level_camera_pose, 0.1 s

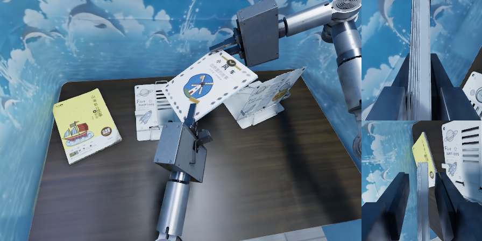R 122 351 426, -88 48 -1, 48 88 -4, 18. L 57 380 249, 20 -7 98, 48 88 -3, 5. Camera 581, 6 87 50, 100 -7 0
R530588357412548499548588496018 L514595312520493598548588497005

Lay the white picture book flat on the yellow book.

R533587357412547499547588496036 L514595312520493598548588497000
